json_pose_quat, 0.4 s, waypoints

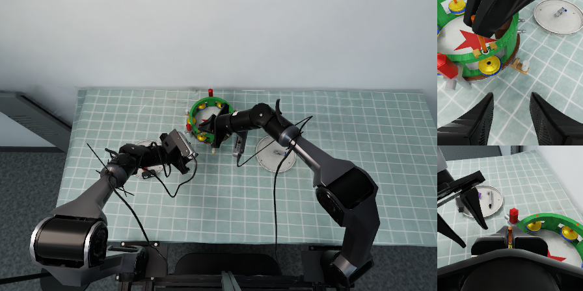R 387 105 159, 16 77 -62, 98 -20 2, 4. L 327 148 114, 40 -59 -70, -83 -56 0, 39. Camera 36 50 851, 39 1 -92, 2 -100 0
{"right": {"position": [0.387, 0.105, 0.159], "rotation": [0.270, -0.693, -0.574, -0.342], "gripper": 0.004}, "left": {"position": [0.327, 0.148, 0.114], "rotation": [0.182, 0.814, -0.432, 0.343], "gripper": 0.039}}

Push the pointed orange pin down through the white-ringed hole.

{"right": {"position": [0.387, 0.106, 0.154], "rotation": [0.274, -0.694, -0.571, -0.343], "gripper": 0.000}}
